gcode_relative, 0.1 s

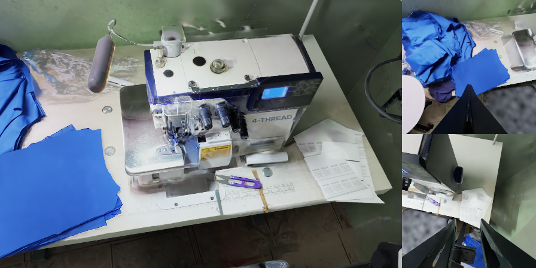R 253 -421 266, 46 12 -88, 22 -98 -2, 42. L 245 367 285, 60 -11 -79, -15 -99 1, 0. Camera -16 11 709, 50 -15 -85, -17 -98 8

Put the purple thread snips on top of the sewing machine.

T1 G91 G1 X-4.0 Y4.3 Z-5.9 A0.2 B-0.2 C2.4 S42.1
T2 G91 G1 X-4.9 Y-10.9 Z-6.3 A0.1 B-0.9 C-1.1 S0.0
